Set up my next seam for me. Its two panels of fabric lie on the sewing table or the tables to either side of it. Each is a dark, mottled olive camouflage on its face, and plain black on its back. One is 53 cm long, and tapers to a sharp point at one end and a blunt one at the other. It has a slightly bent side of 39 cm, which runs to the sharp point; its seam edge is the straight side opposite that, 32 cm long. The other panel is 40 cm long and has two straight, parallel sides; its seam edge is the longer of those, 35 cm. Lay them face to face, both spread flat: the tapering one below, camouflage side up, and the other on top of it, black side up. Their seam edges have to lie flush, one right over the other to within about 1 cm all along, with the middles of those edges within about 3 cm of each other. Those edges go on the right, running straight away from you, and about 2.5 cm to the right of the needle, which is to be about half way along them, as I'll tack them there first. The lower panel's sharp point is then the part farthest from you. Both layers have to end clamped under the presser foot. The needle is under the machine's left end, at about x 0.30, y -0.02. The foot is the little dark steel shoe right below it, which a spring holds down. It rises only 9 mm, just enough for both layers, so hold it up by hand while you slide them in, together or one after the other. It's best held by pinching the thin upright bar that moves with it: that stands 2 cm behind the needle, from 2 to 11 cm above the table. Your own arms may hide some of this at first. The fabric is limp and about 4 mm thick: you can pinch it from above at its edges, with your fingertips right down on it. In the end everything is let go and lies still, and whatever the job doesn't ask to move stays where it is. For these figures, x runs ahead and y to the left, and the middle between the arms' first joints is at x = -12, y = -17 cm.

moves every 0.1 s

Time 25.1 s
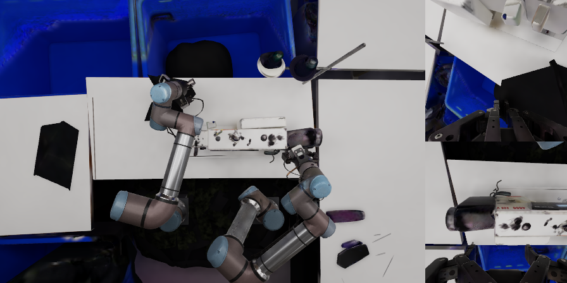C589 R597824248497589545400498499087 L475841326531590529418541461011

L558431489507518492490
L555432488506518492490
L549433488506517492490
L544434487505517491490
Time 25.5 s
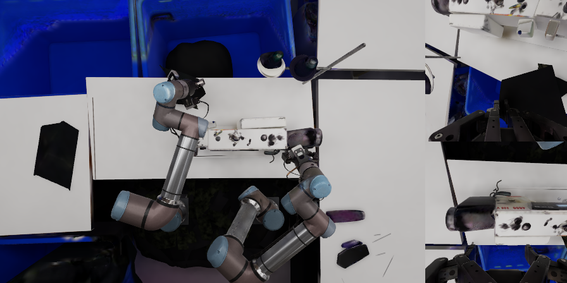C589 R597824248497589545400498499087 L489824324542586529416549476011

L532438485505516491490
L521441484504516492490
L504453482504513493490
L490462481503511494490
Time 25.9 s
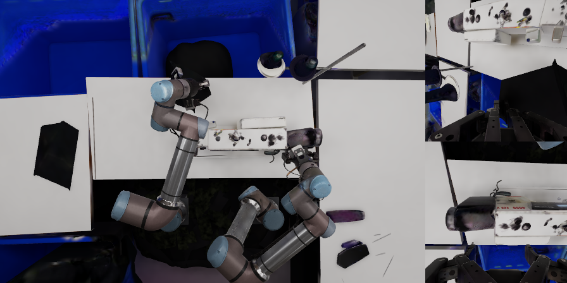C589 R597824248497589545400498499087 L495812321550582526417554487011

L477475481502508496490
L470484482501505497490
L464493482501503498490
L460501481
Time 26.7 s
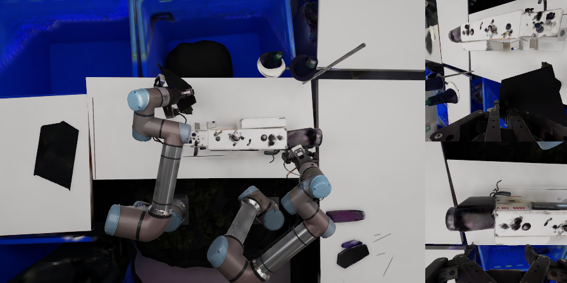C589 R597824248497589545400498499087 L478808311555580525419558494011

L439531473
L436536472
L434542471
L432546470
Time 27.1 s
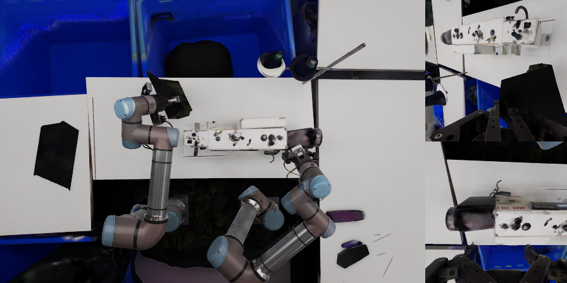C589 R597824248497589545400498499087 L461816304554580525418557493011

L431550469
L431552469
L431555469
L432556469501501498490
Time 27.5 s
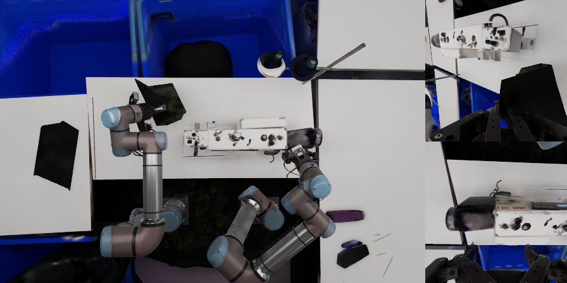C589 R597824248497589545400498499087 L445829296554580525418557493011

L432557469
L433558469501501497490
L433558470502500496490
L434558470502500495490
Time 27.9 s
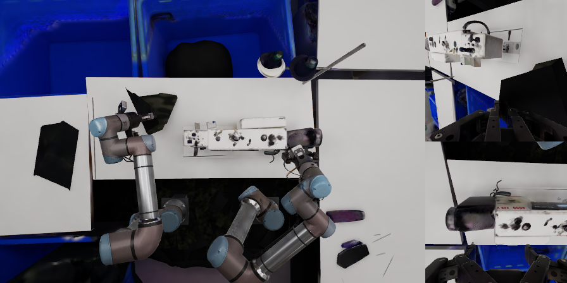C589 R597824248497589545400498499087 L430840290556579525419559494011

L435559471502500494490
L436559471502500494490
L442554474502500494490
L447549476502500495490
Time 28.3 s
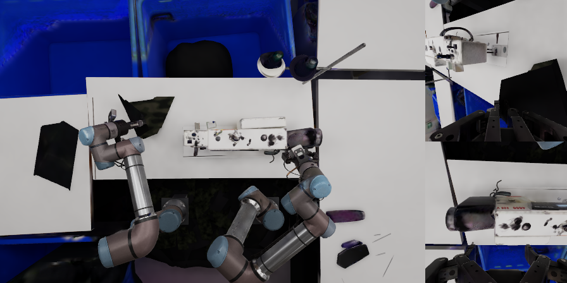C589 R597824248497589545400498499087 L415854283559576527422562495011

L458540481501500496490
L468531485501500497490
L479521490
L488514493
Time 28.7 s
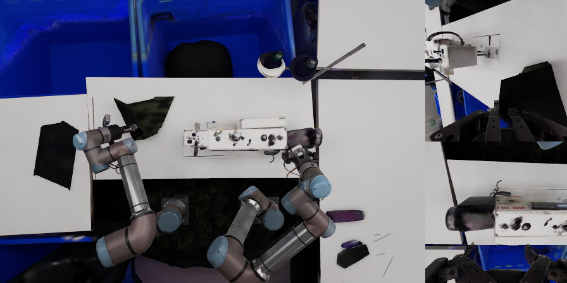C589 R597824248497589545400498499087 L405863278561574528424565496011

L494508496
L497505498
L499503499
L500502499
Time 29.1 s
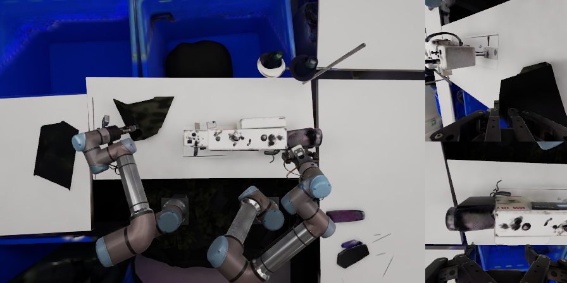C589 R597824248497589545400498499087 L403865277562574528424565496011

L500502499
hold
hold
hold
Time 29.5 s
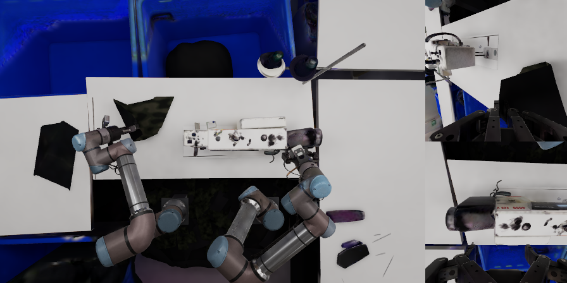C589 R597824248497589545400498499087 L403865277562573528424565496011

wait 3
L490503496501500497490
L480506492502500495490
L463512485505500489490
L448516479507500485490
L438520475509500480490
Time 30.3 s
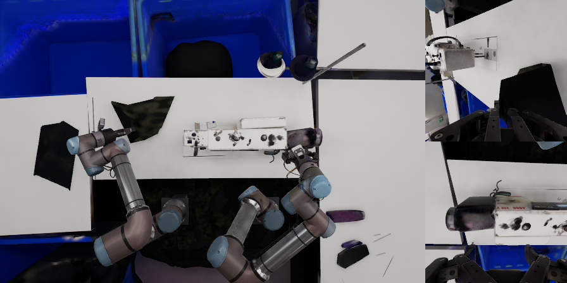C589 R597824248497589545400498499087 L396868273567568530430571498011

L432524472510500477490
L431526472511499474490
L431528472512499473490
L432529473513499471490
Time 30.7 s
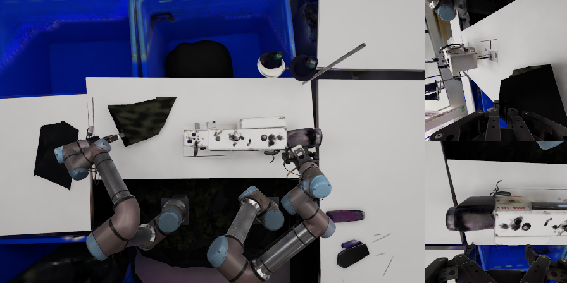C589 R597824248497589545400498499087 L380874266580549534446584505011

L434530473514499470490
L436530474514498470490
L438530475514498469490
L442529477514498470490
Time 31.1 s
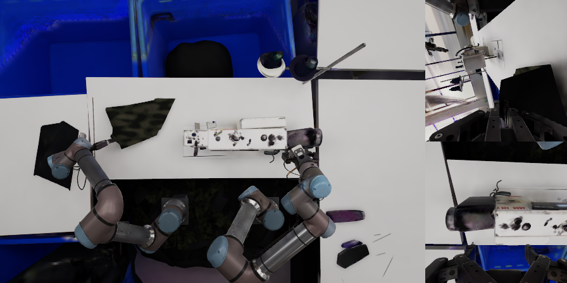C589 R597824248497589545400498499087 L365882259589524539468594516011

L445529478513498470490
L450527480512499472490
L455526482511499474490
L464521485509499479490
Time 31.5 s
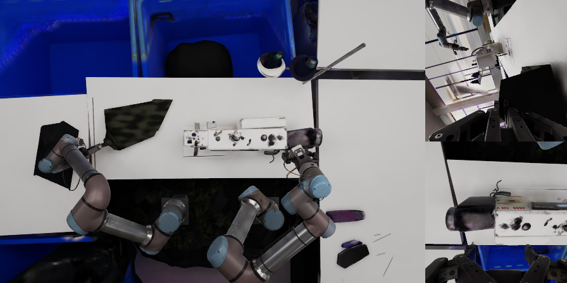C589 R597824248497589545400498499087 L353889254591498541491596526011

L472517488508499483490
L482511492505499489527
L489507495503500493527
L494504497502500496527
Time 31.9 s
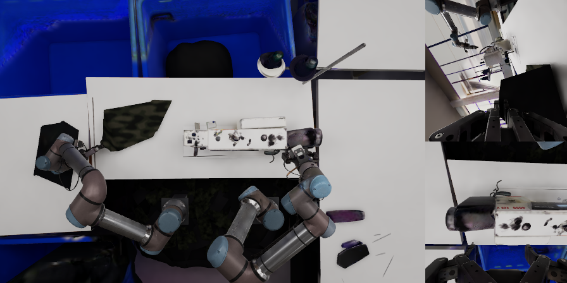C589 R597824248497589545400498499087 L348892252590486541501595531013

L497502499501500498527
L499501499501500499523
L499500500500500500506
hold
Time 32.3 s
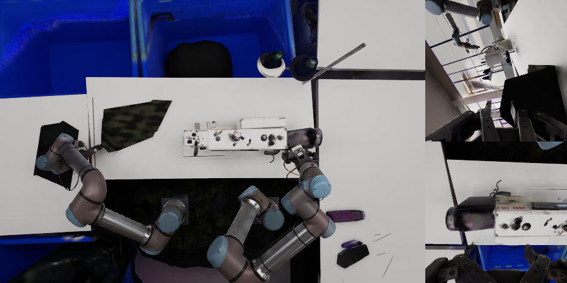C589 R597824248497589545400498499087 L347892252590484541502595531038

hold
hold
hold
hold
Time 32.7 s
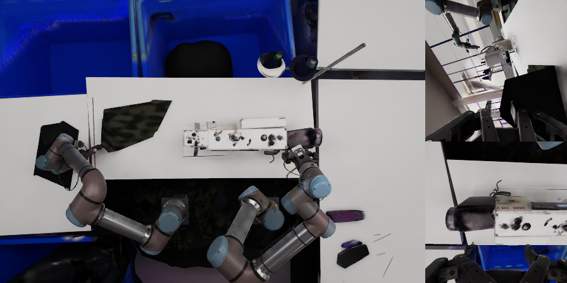C589 R597824248497589545400498499087 L347892252590484541502595531038

hold
hold
L493504496499500504500
L486509493497500508500
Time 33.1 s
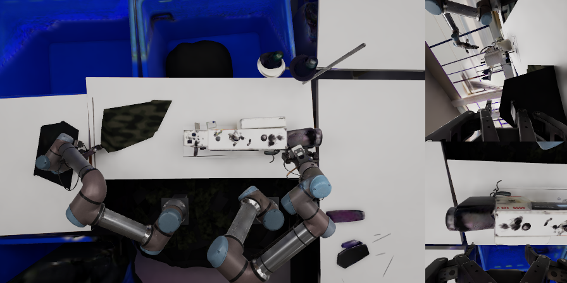C589 R597824248497589545400498499087 L347893251590486541501595531038

L476515489495500512500
L470519487494500516500
L466523486492500519500
L465525485491500521500
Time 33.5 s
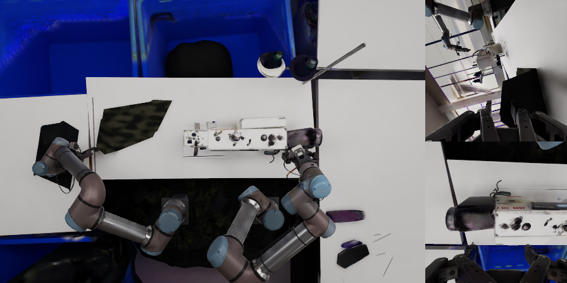C589 R597824248497589545400498499087 L340897248591499541490596526038

L464527485490500523500
L463528485489500525500
L458526483489500526500
L454522481489500526500
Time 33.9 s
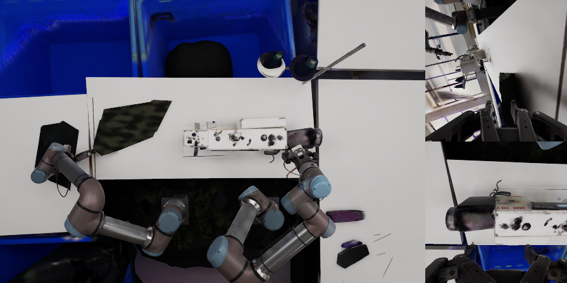C589 R597824248497589545400498499087 L332904244589521540471594517038

L454516481489499527500
L456512482489499527500
L467507486487499531500
L477504490486499534500
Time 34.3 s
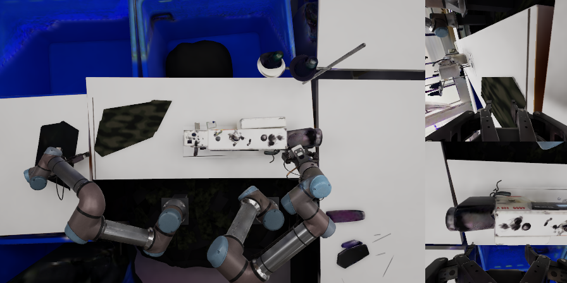C589 R597824248497589545400498499087 L322907240582545537450586508038

L485503494484500538500
L491502497482500541500
L495502499491510536500
L498502500499521529500
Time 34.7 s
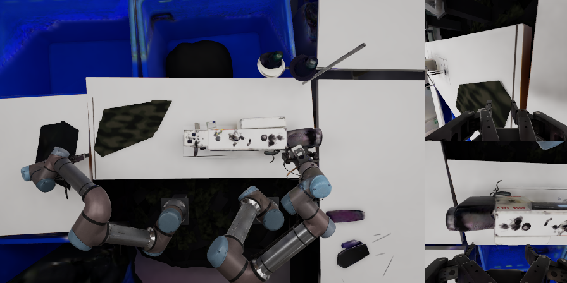C589 R597824248497589545400498499087 L319908238564572527425567499038

L501502500506531522500
L503503501510539516500
L505504501512543513500
L505504501513545512500
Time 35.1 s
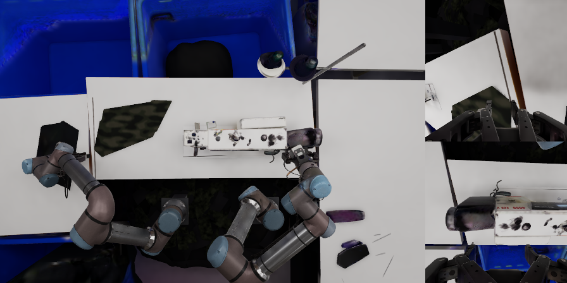C589 R597824248497589545400498499087 L319909238557581514419553526038

L505504501513546511500
L505504501513546511500
L505504501513547511500
L505504502513547511500
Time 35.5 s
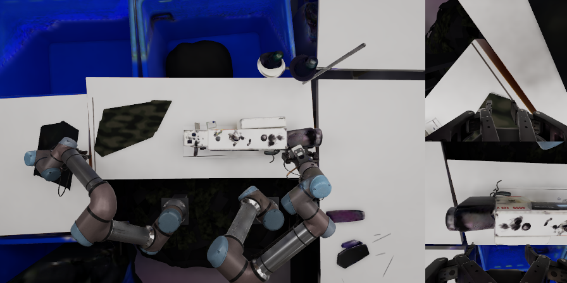C589 R597824248497589545400498499087 L320910239552585502431540561038

L506505501512547511500
L505505502512547511500
L505505502512547510500
L505505502513547510500
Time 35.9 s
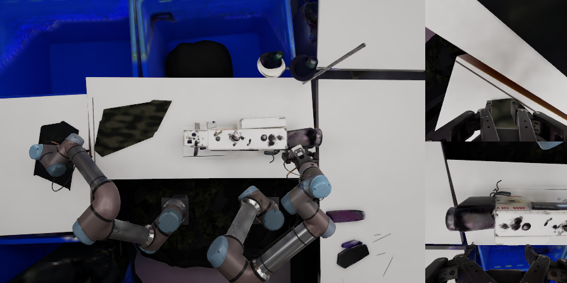C589 R597824248497589545400498499087 L321911239544590493453529584038

L505505502513547510500
L505505502513546511500
L505505502513546511500
L505505502513546511500
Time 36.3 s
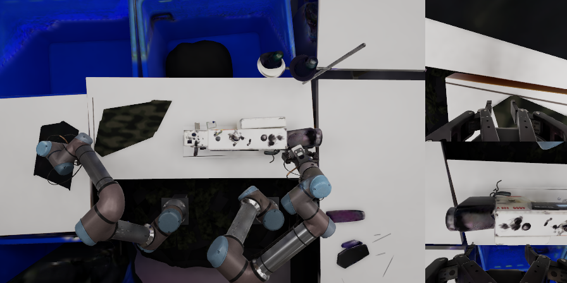C589 R597824248497589545400498499087 L323912239530595489492515599038

L505505502512547511500
L505504502512547511500
L505504502512546511500
L505504502512546511500
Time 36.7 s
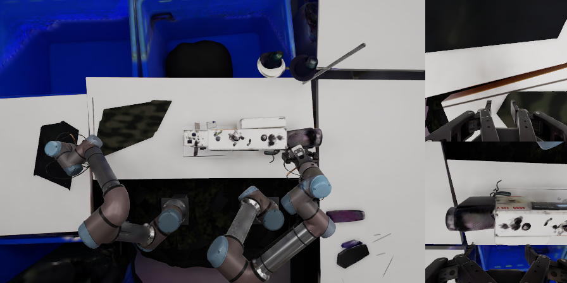C589 R597824248497589545400498499087 L324913240516598490529505596038

L505504502512543510500
L505504502511540509500
L505504502509534508500
L504503502508530507500
